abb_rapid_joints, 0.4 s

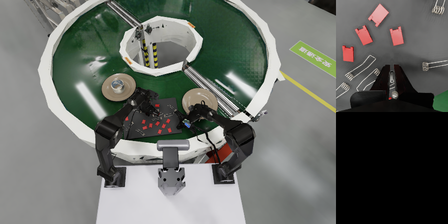R joints 29 99 -56 35 46 50, 255 -66 29, -2 45 -89, 73 62 29, 0. L joints -29 112 -87 0 68 1, 344 115 47, 4 -1 -100, 50 87 1, 5. Camera -138 11 997, 46 -2 -89, -4 -100 0
T_ROB_R: MoveAbsJ [28.7,99.5,-55.7,34.7,45.7,50.0], vmax, fine, tool0;
T_ROB_R: g_MoveTo 0.0;
T_ROB_L: MoveAbsJ [-29.1,111.6,-86.7,0.5,67.9,0.8], vmax, fine, tool0;
T_ROB_L: g_MoveTo 5.4;

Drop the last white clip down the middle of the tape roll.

T_ROB_R: MoveAbsJ [29.0,101.2,-54.8,34.9,43.9,49.4], vmax, fine, tool0;
T_ROB_L: MoveAbsJ [-29.0,111.2,-87.5,0.3,68.8,0.3], vmax, fine, tool0;
T_ROB_L: g_MoveTo 0.0;
